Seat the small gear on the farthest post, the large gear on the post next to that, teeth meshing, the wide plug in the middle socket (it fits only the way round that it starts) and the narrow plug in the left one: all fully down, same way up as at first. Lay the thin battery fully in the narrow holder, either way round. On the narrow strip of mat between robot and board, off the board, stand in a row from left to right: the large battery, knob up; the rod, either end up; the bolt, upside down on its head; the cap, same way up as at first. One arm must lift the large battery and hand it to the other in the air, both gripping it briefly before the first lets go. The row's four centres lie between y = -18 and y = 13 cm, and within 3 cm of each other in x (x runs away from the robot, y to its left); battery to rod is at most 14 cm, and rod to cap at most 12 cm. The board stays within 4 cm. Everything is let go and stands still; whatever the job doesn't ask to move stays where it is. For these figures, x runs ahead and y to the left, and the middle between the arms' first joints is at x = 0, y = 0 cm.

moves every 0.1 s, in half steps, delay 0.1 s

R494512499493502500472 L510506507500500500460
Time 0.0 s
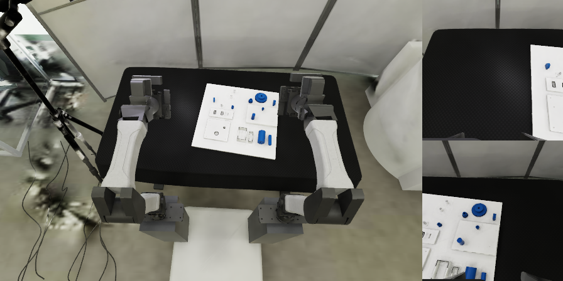C562 R572680380505566575600499495074 L445684381500567574600503498073

R487524499487502502472 L519512516497500500460
R476558498468506503484 L540528535496500498463
R463594493450510506505 L557546552493498500485
R451634486427514508500 L578564574490496500506
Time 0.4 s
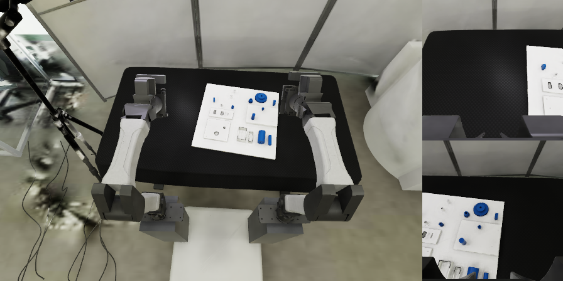C562 R568683383503571570600501495046 L451686385502568573600502495024

R447656474415518509500 L590572588490494500500
R447654467414520508500 L593572598492492499500
R449646460419520507500 L594570603494490499500
R459614460436518504500 L595568601496490498500
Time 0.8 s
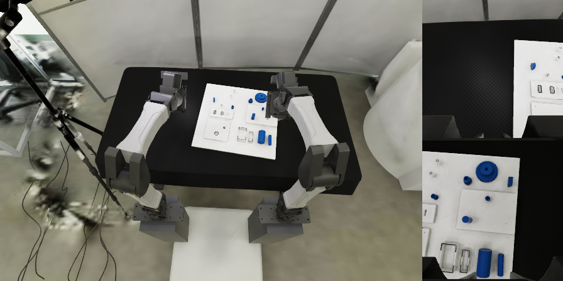C562 R559707383502593536599502489044 L468699398503574567600502492024

R465588466451516503500 L597568600496490498500
R477554472470512502500 L597570597494492499500
R483532480482508503500 L596574596492492499500
R489518485490504503500 L589574586492492499500
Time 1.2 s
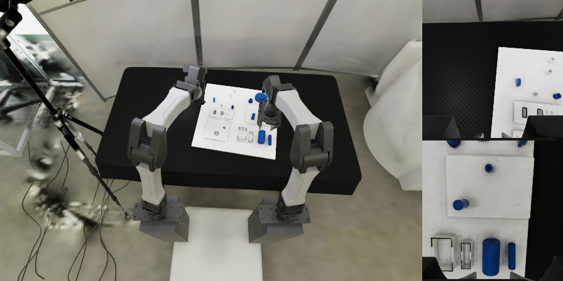C562 R556717380503598519599500483044 L486709415504575566600501493024

R491514487491502501500 L581576572488492501500
R492514486491502501500 L558570547487494502500
R492514486490502500500 L541564530486494505500
R492514486491502501500 L517554507485494506500
